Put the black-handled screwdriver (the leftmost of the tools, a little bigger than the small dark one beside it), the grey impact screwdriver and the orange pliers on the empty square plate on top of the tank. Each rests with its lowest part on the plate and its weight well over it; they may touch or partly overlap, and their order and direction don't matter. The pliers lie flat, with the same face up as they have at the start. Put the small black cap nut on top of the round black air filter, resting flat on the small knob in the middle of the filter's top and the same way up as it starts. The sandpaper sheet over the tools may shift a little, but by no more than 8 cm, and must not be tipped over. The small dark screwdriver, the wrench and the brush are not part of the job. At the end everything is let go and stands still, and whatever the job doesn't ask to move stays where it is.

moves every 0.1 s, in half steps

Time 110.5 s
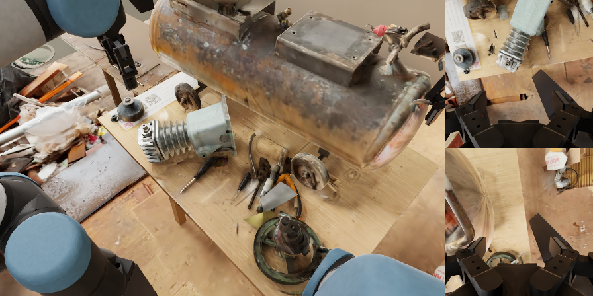C552 R600605337499600499557500418085 L450600376502600503554502416085

L491514511
L480530525
L462560547
L451578559498498501500
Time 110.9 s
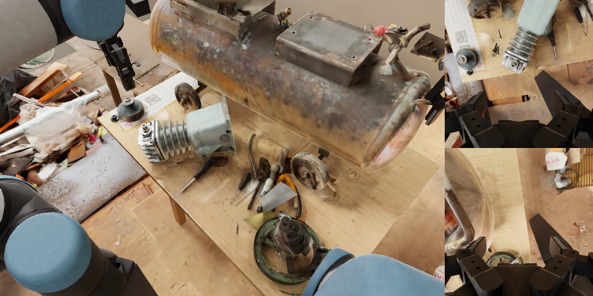C552 R600605337499600499557500418085 L446606382502600504554502416085

L440596571496498501460
L437600574496498501460
L434604577496498501460
L433604575496498501474
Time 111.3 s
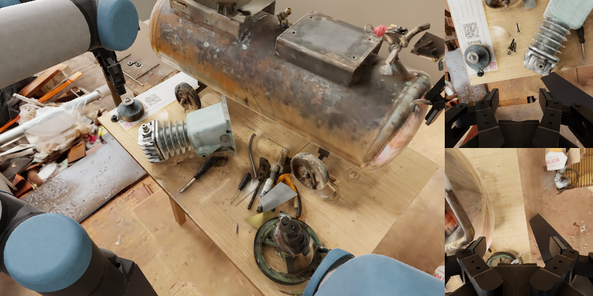C552 R600605337499600499557500418085 L435623396501600503555501417049

L433606575496498501488
L433606575
L434608572496498501500
L436608572
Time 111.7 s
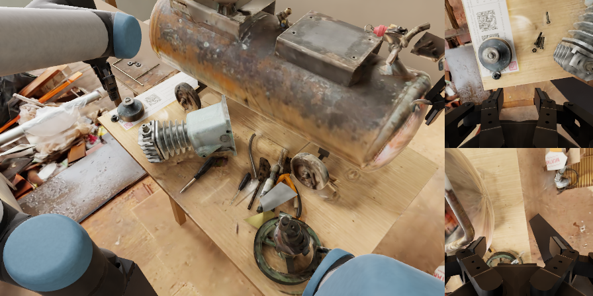C552 R600605337499600499557500418085 L423642410501600501556501417042

L443606566
L447602560498498501500
L466586538
L479570521
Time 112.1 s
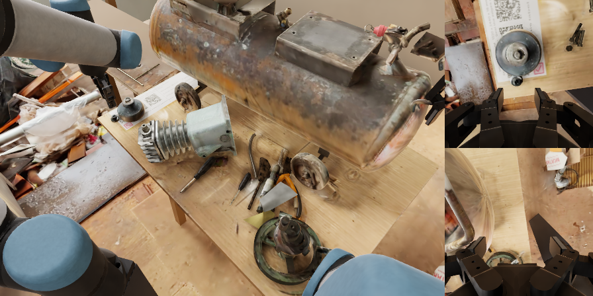C552 R600605337499600499557500418085 L415659420500600501557500418042

L493538504
L494520500
L497506497
L497506497
L499504496
L499504496
L499502496
hold
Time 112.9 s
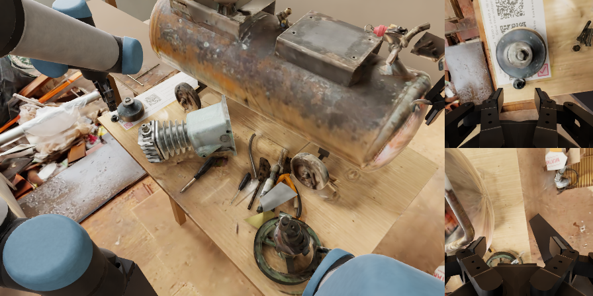C552 R600605337499600499557500418085 L414662421500600500557500418042

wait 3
L498524499
L497548497
L497564497
L499560498
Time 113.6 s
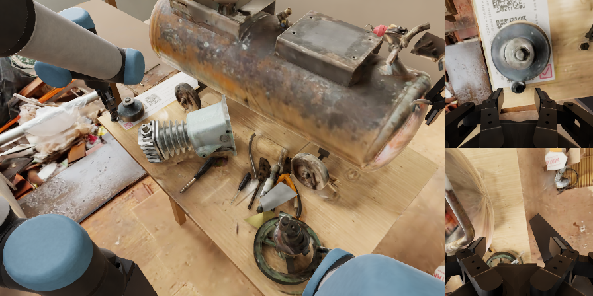C552 R600605337499600499557500418085 L414670420500600500557500418042

L500546500
L500536500
L500518500
L500510500
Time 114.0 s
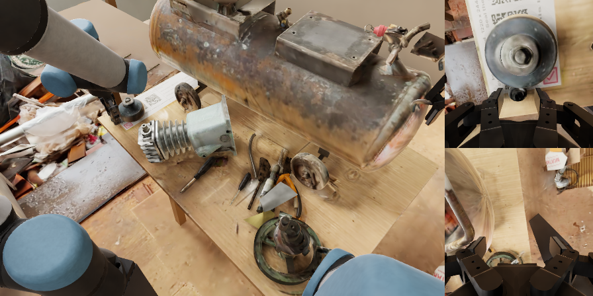C552 R600605337499600499557500418085 L414676420500600500557500418042

hold
hold
L500500500500500500470
L500502500500500500470
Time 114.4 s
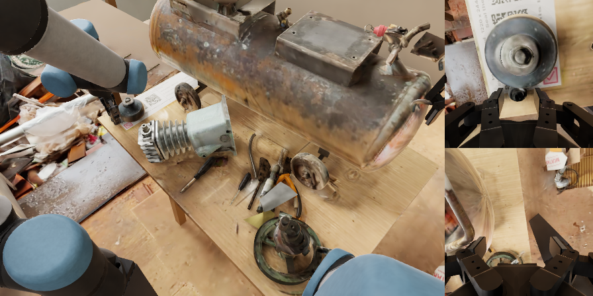C552 R600605337499600499557500418085 L414676420500600500557500418033

L500502500500500500472
L500500500500500500487
L500500500498500501488
L500500500498500501488
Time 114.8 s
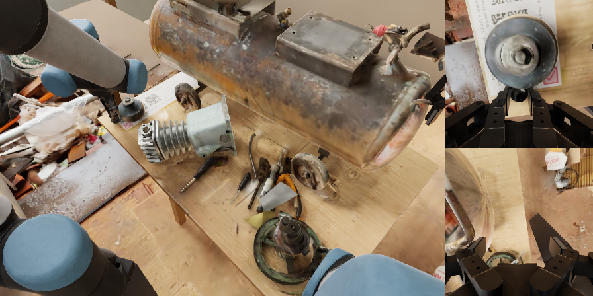C552 R600605337499600499557500418085 L414676420500600500557500418024

L500500500500500500488
hold
hold
hold
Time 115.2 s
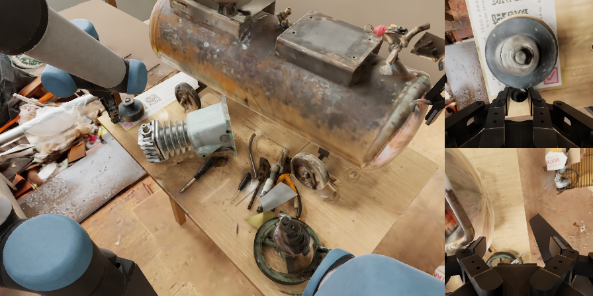C552 R600605337499600499557500418085 L414676420500600500557500418024

L499486498
L499472498
L494452495
L491440497
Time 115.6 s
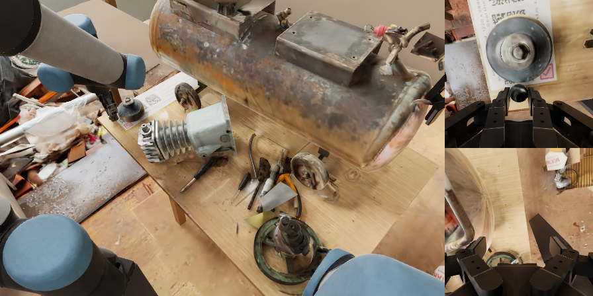C552 R600605337499600499557500418085 L413671419500600499557499418024

L498432499
L506430505
L537438526
L564446545
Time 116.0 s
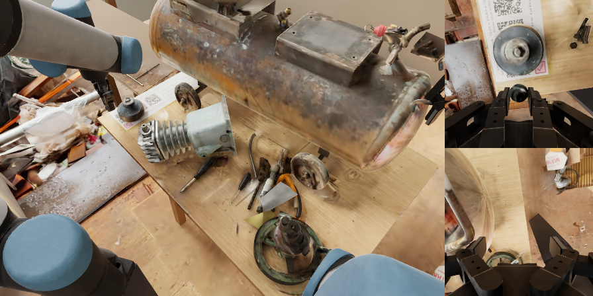C552 R600605337499600499557500418085 L416661421500600499557499418024

L575466552
L563484543
L537496526
L519496513
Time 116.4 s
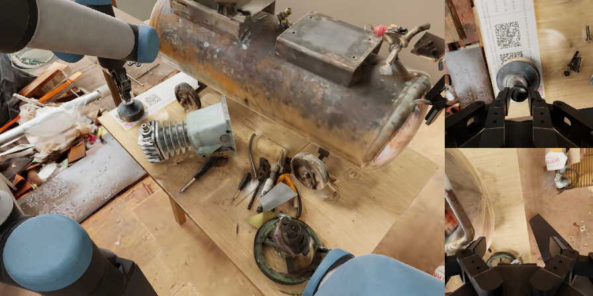C552 R600605337499600499557500418085 L426658427500600500557500418024

L503496503
L503496503
L503496503
L503496503
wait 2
L502510501
L502520501
L502520499
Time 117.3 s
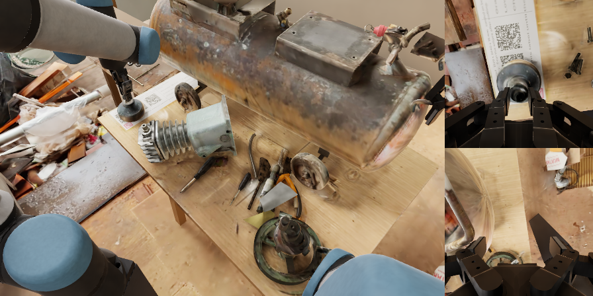C552 R600605337499600499557500418085 L426659428500600500557500418024

L499510498
hold
hold
hold
L499502498500500500540
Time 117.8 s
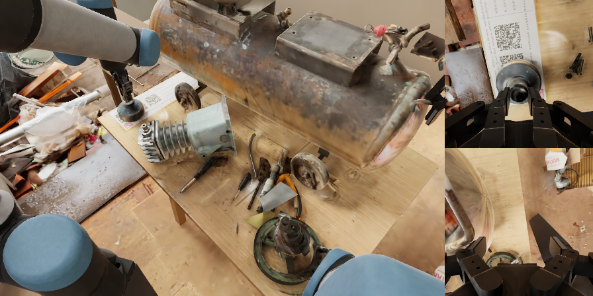C552 R600605337499600499557500418085 L426660428500600500557500418024

L500502500500500500540
L500482500500500500540
L500462500500500500540
L500432500500500500538
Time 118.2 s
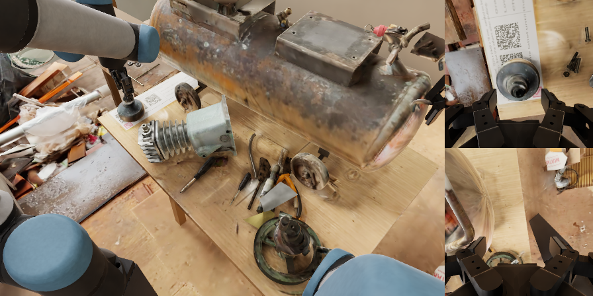C552 R600605337499600499557500418085 L426657427500600500557499418065

L501416502500500500526
L501418502502500499514
L501432504
L501462502
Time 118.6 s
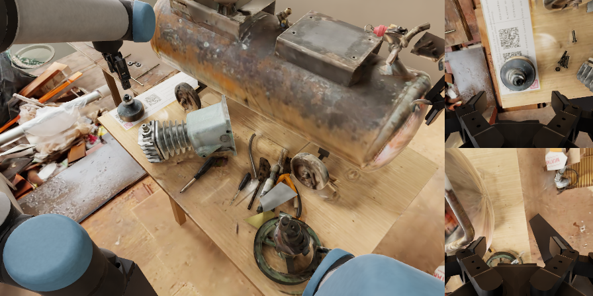C552 R600605337499600499557500418085 L426644427500600500557500418085

L499478504
L501492502
L501492502
L500494500
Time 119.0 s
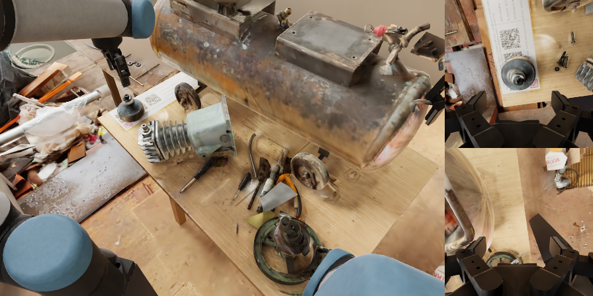C552 R600605337499600499557500418085 L426643428500600500557500418085

L498494501
hold
hold
hold
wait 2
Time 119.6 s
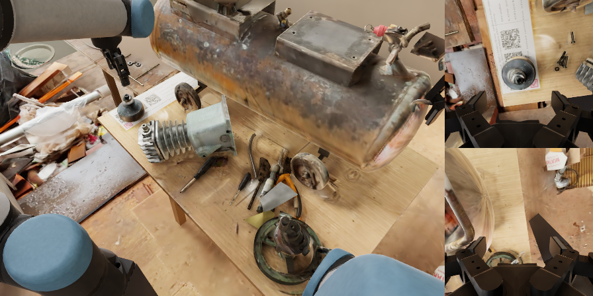C552 R600605337499600499557500418085 L426643428500600500557500418085

R484500482500506500460
R470500463500512500460
R439518450502542499460
R420538449504566499471
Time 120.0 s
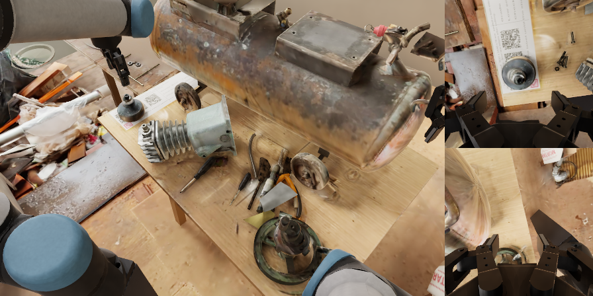C552 R593607331499600499543500410048 L426643428500600500557500418085

R406556458506588498486
R407560468506590498500
R411566483506592500500
R415570490506592500500
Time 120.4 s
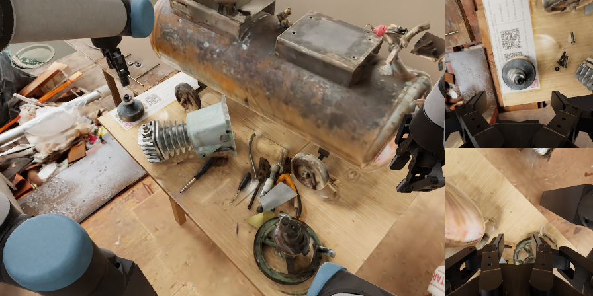C552 R576618326500600503488503401038 L426643428500600500557500418085

R418576500505592503500
R420578506505592503500
R425582515503590503500
R429586522503592503500
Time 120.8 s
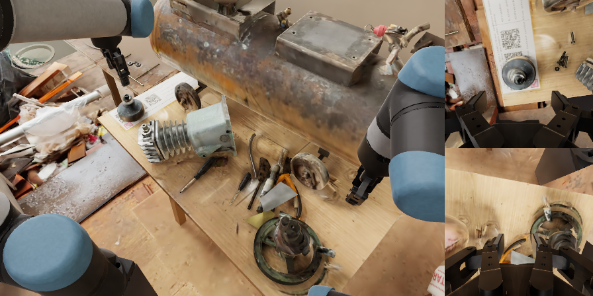C552 R562632327501600506435505424038 L426643428500600500557500418085

R435594533502592506500
R438598538502592508500
R444604544500586506500
R449608547498584507500
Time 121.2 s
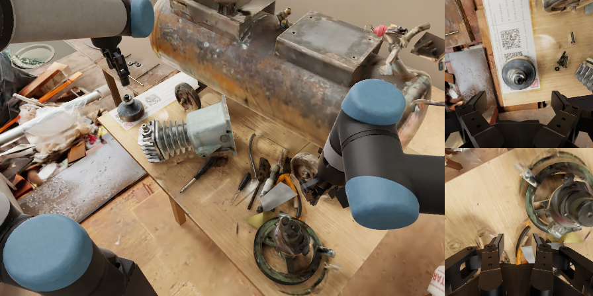C552 R551650334500600506404502471038 L426643428500600500557500418085

R466596538497560505500
R480580525499538504500
R492542509501512502500
R497518503
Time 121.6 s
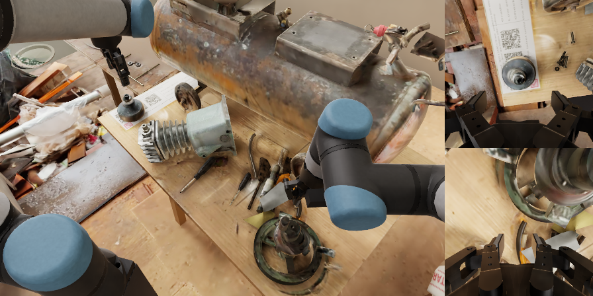C552 R548662339500600506400500494038 L426643428500600500557500418085

hold
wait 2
R496518499
R493536498500502500500
R493550498
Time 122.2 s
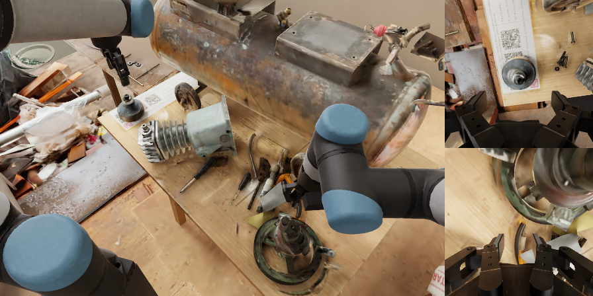C552 R547666339499600506400500494038 L426643428500600500557500418085

R496550499500504500500
R496546501
R499542502
R498530507
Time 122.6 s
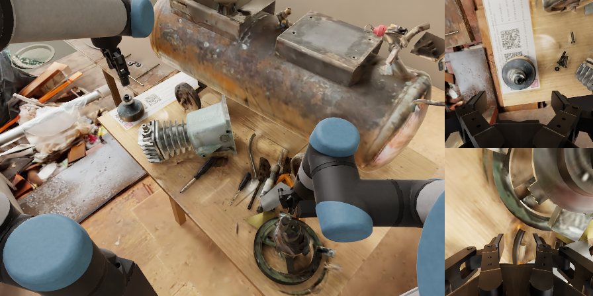C552 R546674339499600506400500496038 L426643428500600500557500418085

R498520513
R497510518
R498504520
R498500520
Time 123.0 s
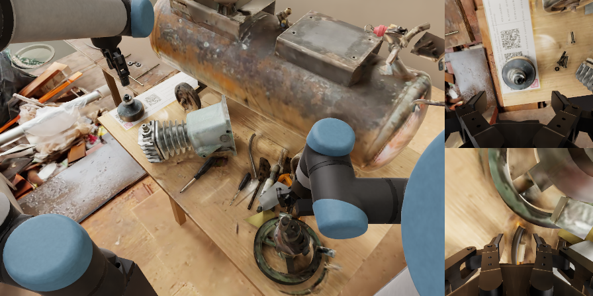C552 R546676341499600505400500496038 L426643428500600500557500418085

R496498520
R498498515
R499500509
R501500504
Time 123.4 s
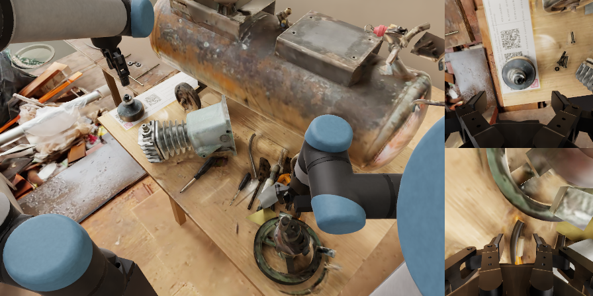C552 R545676343499600505400500496038 L426643428500600500557500418085

R499500504
R501498504500500500464
R501498504500500500464
R501500502500500500466
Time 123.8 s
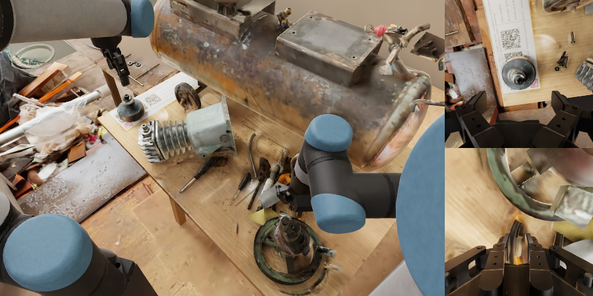C552 R546676343499600505400500495018 L426643428500600500557500418085

R501500502500500500481
R500496500500500500488
R501498502500500500488
R500500500500500500488
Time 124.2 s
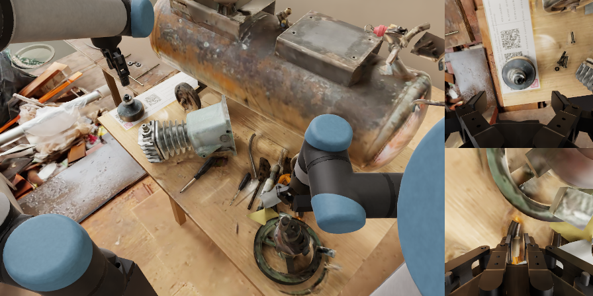C552 R545676343499600505400499495014 L426643428500600500557500418085

R500500500
hold
hold
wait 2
R503498497501494504490
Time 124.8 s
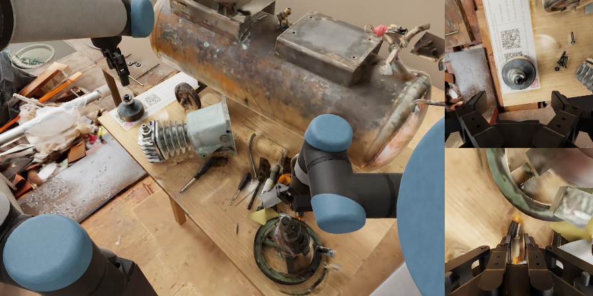C552 R545676343499600505400499495014 L426643428500600500557500418085

R509498495502488506490
R511496495507484508490
R509496495511484507490
R505494496514482506490
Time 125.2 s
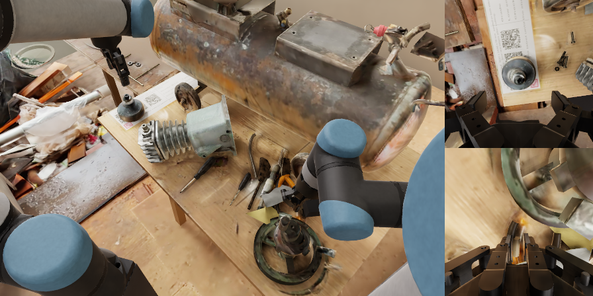C552 R547675342494599509401495486014 L426643428500600500557500418085

R504494499514482504490
R502494501516482504490
R503494503515482502490
R506494505516480497490
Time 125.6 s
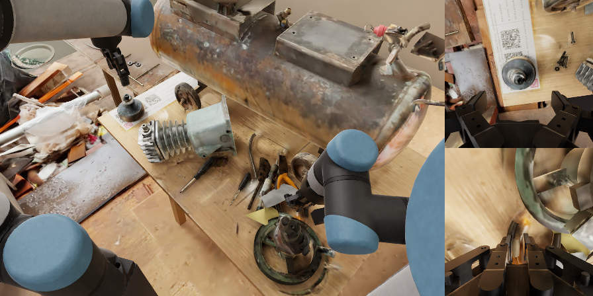C552 R548674342491598517404496474014 L426643428500600500557500418085

R506494506517480493490
R509494510515480489490
R510496512512480486490
R514496510509480481490
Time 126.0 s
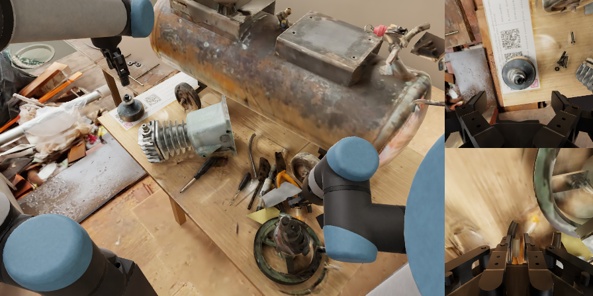C552 R549673344496597525408506462014 L426643428500600500557500418085

R515496508508480477490
R520492502504480474490
R520492498503480474490
R525488494501480475490
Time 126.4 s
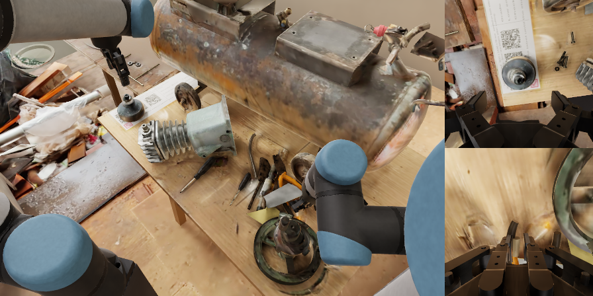C552 R553672344508596528415521451014 L426643428500600500557500418085

R527488492497480478490
R529488487495480483490
R531490484490480488490
R534490481489482493490
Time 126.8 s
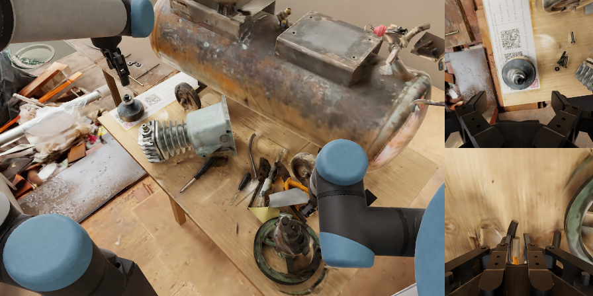C552 R558670342514596525425527440014 L426643428500600500557500418085

R533490477488484495490
R532488469489486499490
R531488465489488499490
R529478460490490501490
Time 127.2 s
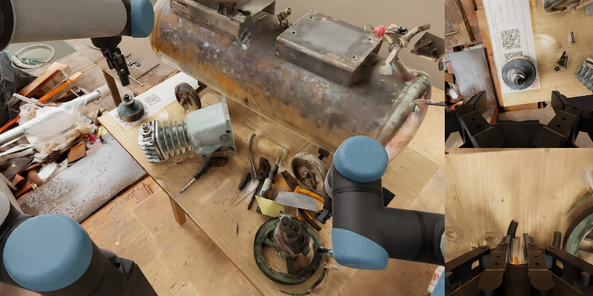C552 R564668336513597519431523432014 L426643428500600500557500418085

R525470459488492502490
R512452465491496505490
R502442472494500506490
R489436485499502509490
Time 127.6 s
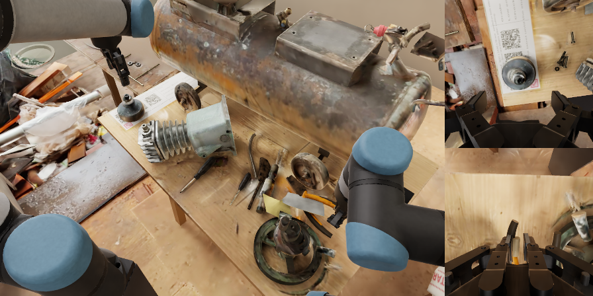C552 R566660330510598514432517429014 L426643428500600500557500418085

R485438492499502509490
R487460500500502506490
R495480504
R501498502
